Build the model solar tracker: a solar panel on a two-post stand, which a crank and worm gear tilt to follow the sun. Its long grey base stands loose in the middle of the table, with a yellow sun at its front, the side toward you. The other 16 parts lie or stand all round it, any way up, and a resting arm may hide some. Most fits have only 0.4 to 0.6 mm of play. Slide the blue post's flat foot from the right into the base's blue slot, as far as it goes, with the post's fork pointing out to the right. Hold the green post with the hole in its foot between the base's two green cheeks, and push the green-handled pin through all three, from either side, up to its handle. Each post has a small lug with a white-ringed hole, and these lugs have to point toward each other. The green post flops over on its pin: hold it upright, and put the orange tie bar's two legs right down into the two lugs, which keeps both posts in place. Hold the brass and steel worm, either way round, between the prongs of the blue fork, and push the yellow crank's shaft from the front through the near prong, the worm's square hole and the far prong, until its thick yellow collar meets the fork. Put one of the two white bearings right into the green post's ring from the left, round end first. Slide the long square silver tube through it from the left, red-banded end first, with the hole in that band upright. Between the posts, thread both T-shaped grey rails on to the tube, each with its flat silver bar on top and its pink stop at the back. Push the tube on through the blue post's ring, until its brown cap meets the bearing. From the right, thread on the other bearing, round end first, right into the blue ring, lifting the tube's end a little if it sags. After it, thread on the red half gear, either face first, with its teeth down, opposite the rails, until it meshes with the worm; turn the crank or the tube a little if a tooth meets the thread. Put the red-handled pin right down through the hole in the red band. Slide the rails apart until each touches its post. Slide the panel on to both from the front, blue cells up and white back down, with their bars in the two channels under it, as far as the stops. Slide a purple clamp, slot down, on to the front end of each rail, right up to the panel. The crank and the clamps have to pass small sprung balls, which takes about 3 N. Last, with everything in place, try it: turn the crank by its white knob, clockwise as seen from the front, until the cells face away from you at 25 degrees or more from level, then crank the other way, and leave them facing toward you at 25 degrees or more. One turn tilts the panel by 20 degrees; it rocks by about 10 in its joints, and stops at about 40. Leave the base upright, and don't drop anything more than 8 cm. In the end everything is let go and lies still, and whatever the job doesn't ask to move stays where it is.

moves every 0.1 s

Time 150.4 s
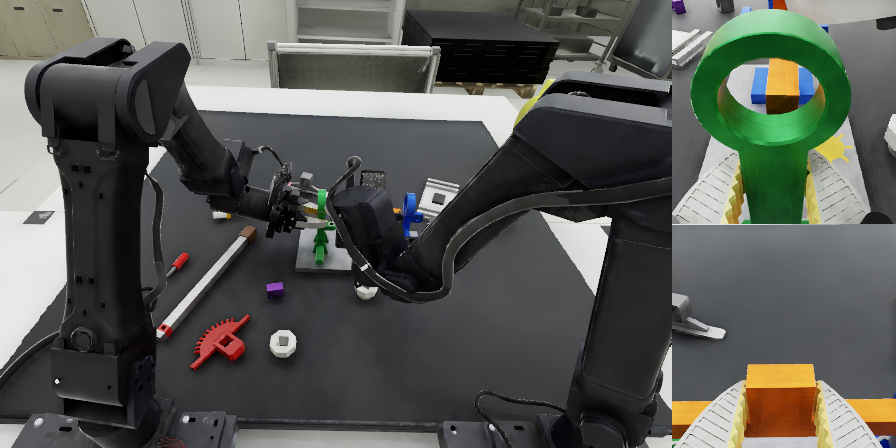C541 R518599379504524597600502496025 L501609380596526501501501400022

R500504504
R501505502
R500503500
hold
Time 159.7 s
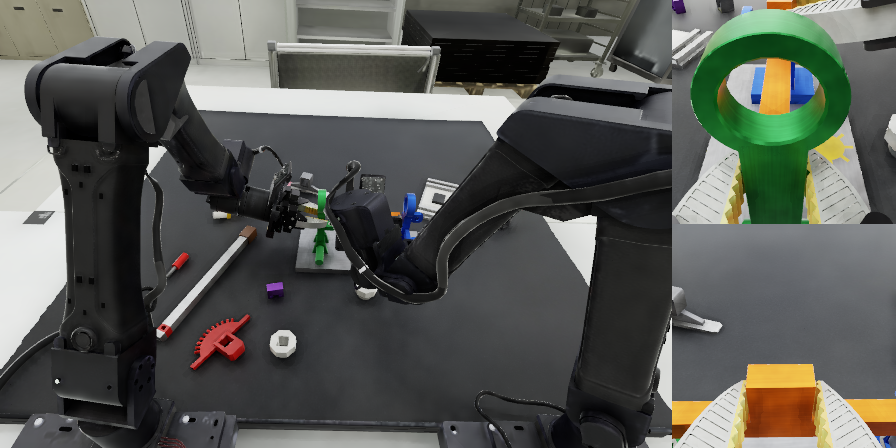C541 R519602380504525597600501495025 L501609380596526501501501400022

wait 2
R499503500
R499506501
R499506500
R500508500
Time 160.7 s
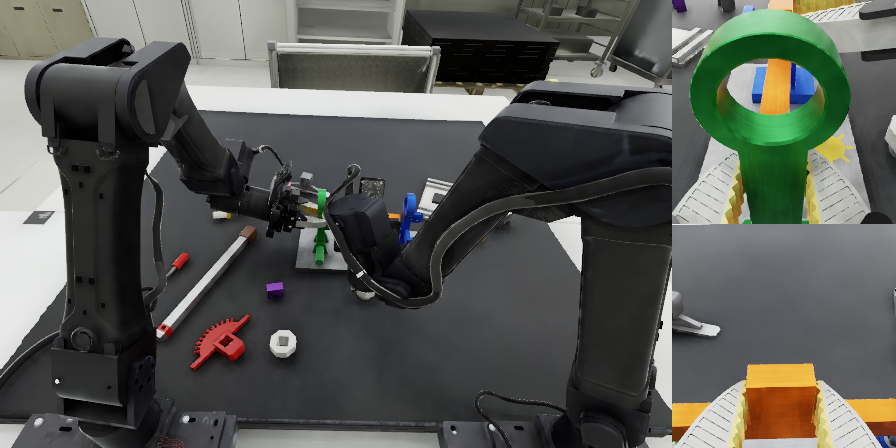C541 R519602380506523597600503493025 L501609380596527502502500400022

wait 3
R499501499
R498501499498498499490
R498502498498497499490
R498501498498496499490
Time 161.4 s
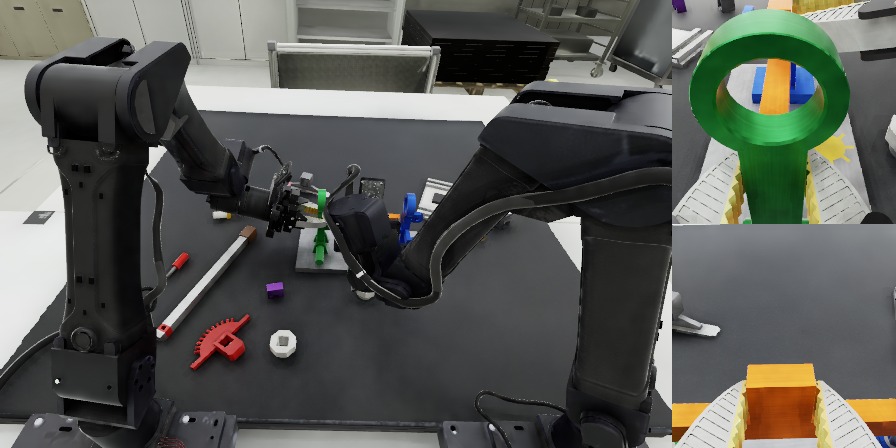C541 R519602380506523597600503493025 L501609380596527502501501400022

R498503497497496498490
R498505497497496498490
R498507497498496498490
R498511497498497498490
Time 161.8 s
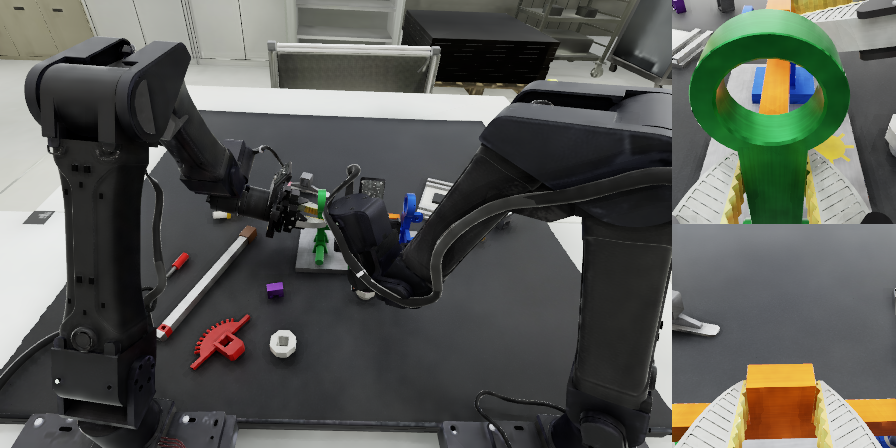C541 R519602380506523597600503493025 L501609380596527502501501400022

R499512497497497498490
R499514497497497498490
R499517497497497498490
R499516497497497498490
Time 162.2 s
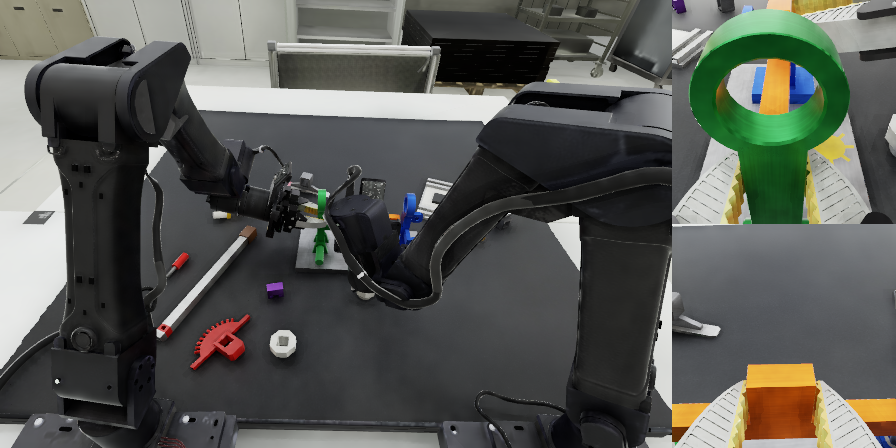C541 R519603380506523597600503493025 L501609380596527502501501400022

R498516497497497497490
R498516497496496497490
R498516497496496497490
R498515497496496497490
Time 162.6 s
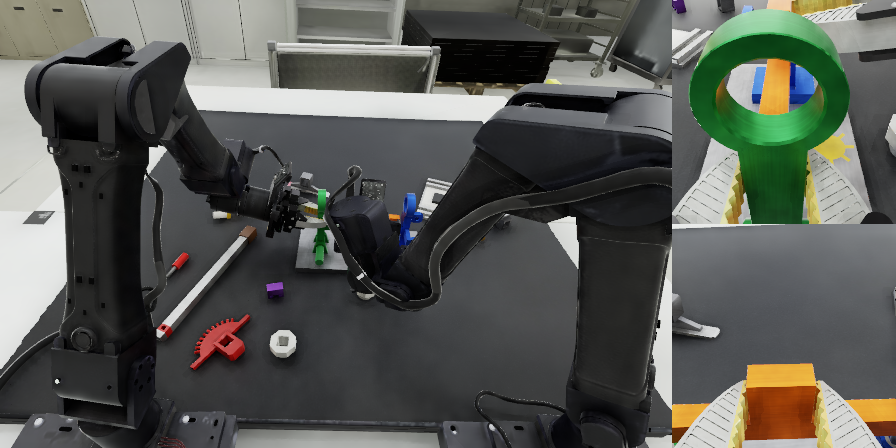C541 R519603380506522597600504493025 L501609380596527502501501400022

R498515497496496497490
R498515497496496497490
R498515497496496497490
R498508499498498498514
R499501500500499500511
R499501500500499500509
R499495500
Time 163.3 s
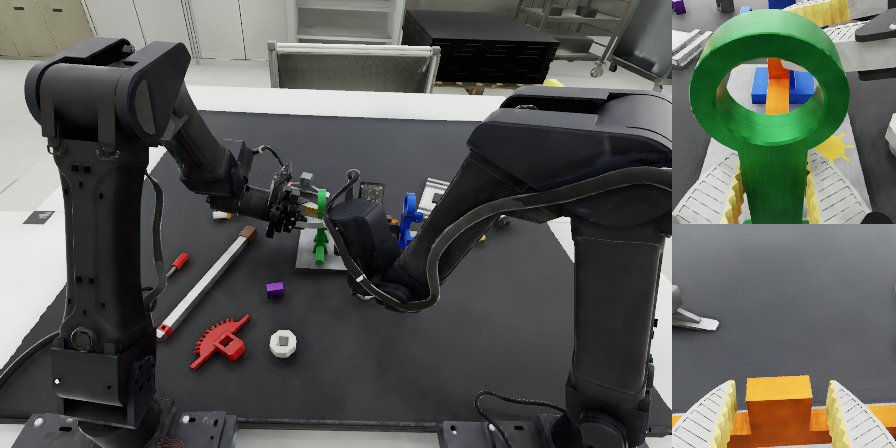C541 R519604380506523597600503493036 L501609380596527501501502400022

R499495500
R499495500
R499495500
R499495500
R499496500
R499496500
R499496500
R499496500
R500496500
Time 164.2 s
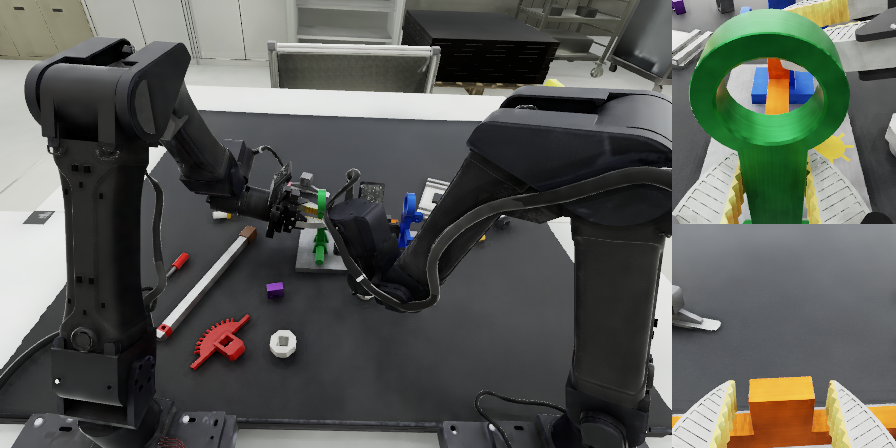C541 R518604380505523597600503494036 L501609380596526501501502400022

R500497500
R500497500
hold
hold
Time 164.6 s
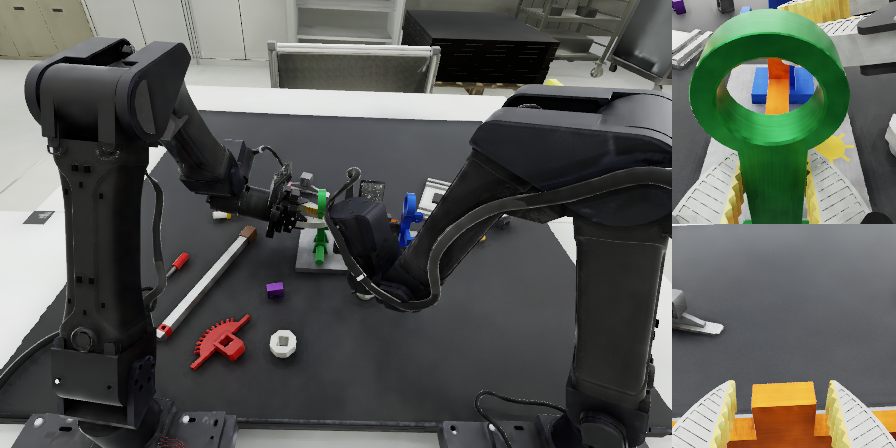C541 R518603380505523597600504494036 L501609380596526502501502400022

hold
R500503501
R500506501
R501509501500500498500
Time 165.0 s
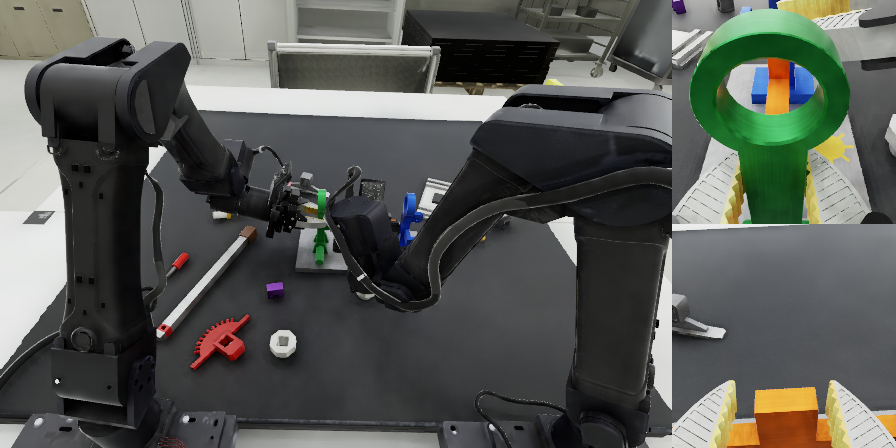C541 R518603380504522598600505494036 L501609380596526502501501400022

R502513501499500497500
R503518501498500495500
R503522501497501495500
R503522501497501495500
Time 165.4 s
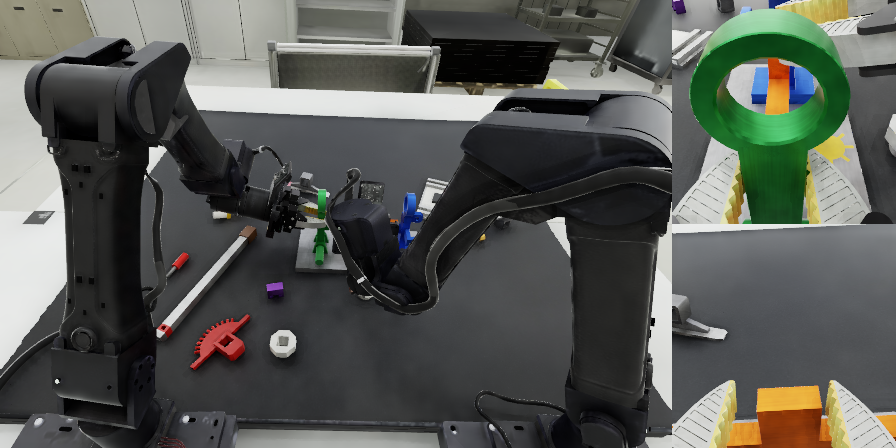C541 R518603381504521598600505495036 L501609380596526502501501400022

R503521502498501496500
R503516502498501497500
R503515501498501496500
R503512501498501497500
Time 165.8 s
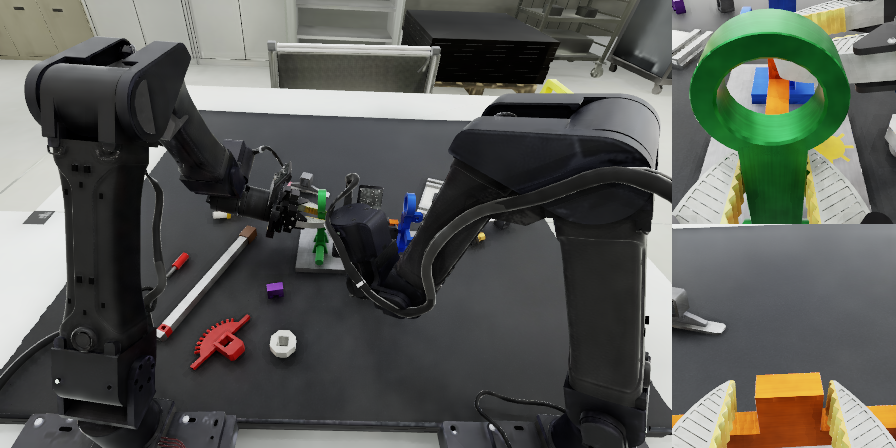C541 R518605381504521598600504495036 L501609380596526502501501400022

R503512501498501497500
R503512501498501497500
R503512501498501497500
R503510502
R502505502
